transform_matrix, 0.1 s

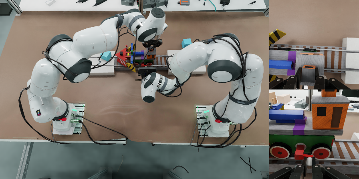R 340 -45 87, 87 1 -50, 3 -100 3, 13. L 422 -76 224, 13 1 -99, 5 -100 0, 29. Camera -248 14 1157, 36 2 -93, 1 -100 -2
right matrix: 0.496 0.031 0.868 0.340 0.039 -0.999 0.014 -0.045 0.867 0.027 -0.497 0.087; gripper: 0.013
left matrix: 0.990 0.054 0.129 0.422 0.053 -0.999 0.011 -0.076 0.129 -0.005 -0.992 0.224; gripper: 0.029

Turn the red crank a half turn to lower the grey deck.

right matrix: 0.496 0.025 0.868 0.340 0.012 -1.000 0.022 -0.038 0.869 0.000 -0.496 0.071; gripper: 0.000
left matrix: 0.990 0.054 0.134 0.424 0.054 -0.999 0.006 -0.077 0.134 0.001 -0.991 0.224
